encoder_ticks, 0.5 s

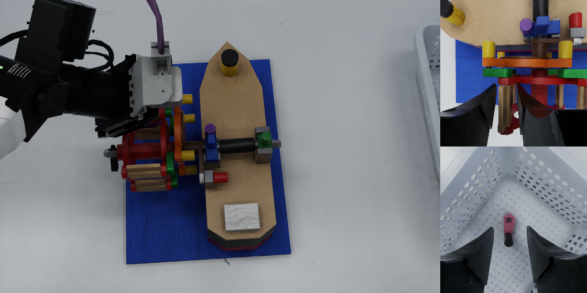R joints -26 104 78 -37 -44 -60, 415 -402 113, 60 48 -64, 68 -73 9, 42. L joints -20 92 72 -37 39 57, 333 95 153, 18 -74 -64, -98 -9 -17, 24. Camera 4 4 860, 37 0 -93, 2 -100 1
1751,3236,2940,1624,1549,1362,42,1823,3094,2862,1631,2497,2701,24

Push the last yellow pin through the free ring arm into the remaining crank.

1741,3290,2911,1666,1573,1412,42,1840,3093,2857,1626,2512,2723,24
